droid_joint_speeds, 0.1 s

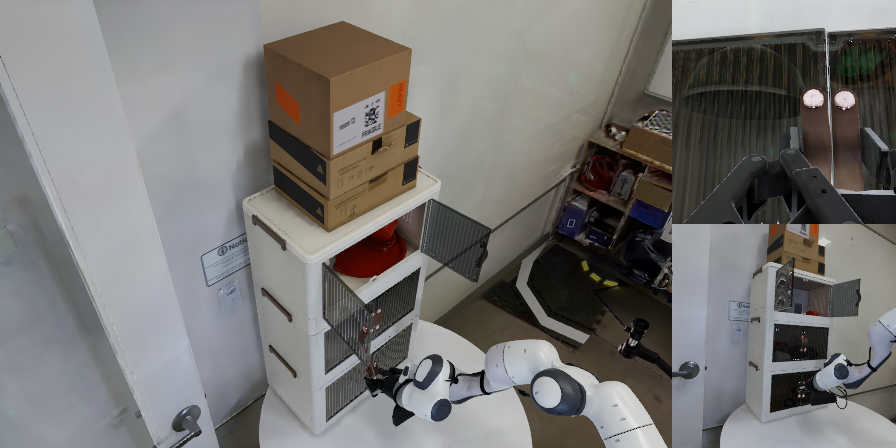R joints -30 73 33 -74 -155 156 126, 830 -54 148, 84 -16 -52, 19 98 1, 47. Camera 205 764 1664, 54 -55 -64, -71 -70 0

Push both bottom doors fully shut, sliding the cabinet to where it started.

[0.14, 0.07, -0.14, 0.27, 0.17, 0.20, -0.04, 0.91]
